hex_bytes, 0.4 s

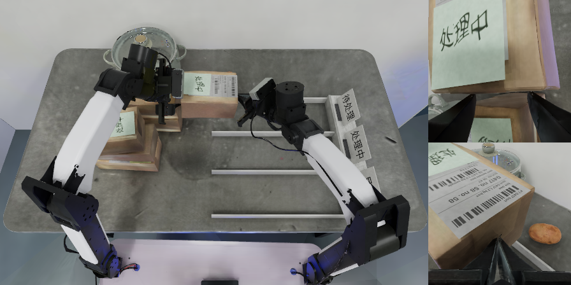R 75 657 466, -66 40 64, 70 2 71, 0. L -99 644 464, 43 79 43, -4 49 -87, 50. Camera 902, 0 90 44, 100 0 0

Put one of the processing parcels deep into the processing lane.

3DC87C51F8118077F3FFFA3DB46B0A8137F47DA6D8
